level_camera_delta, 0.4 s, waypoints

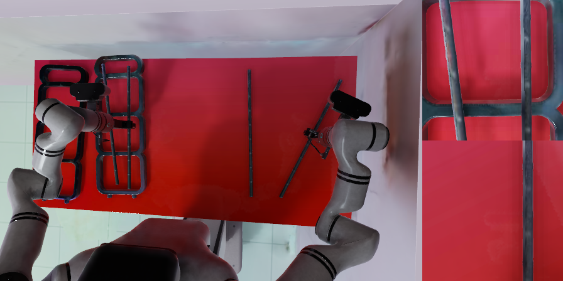R 233 828 12, 0 100 0, 90 0 -44, 33. L -389 801 53, 0 100 0, 100 0 1, 33. Camera 858, -12 99 0, 99 12 0

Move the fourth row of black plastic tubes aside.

R500520499500500500499 L500500500500500500499
